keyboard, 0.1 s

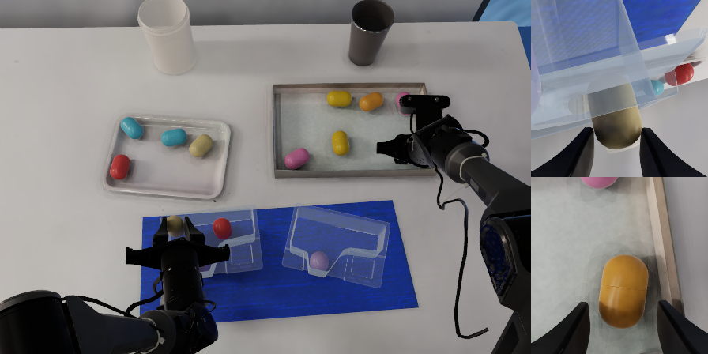R 287 819 433, 16 91 39, 99 -12 -11, 45. L -164 776 268, -23 47 85, -95 -28 -10, 31. Camera 855, -1 91 42, 100 1 0

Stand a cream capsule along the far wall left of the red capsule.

L> x4
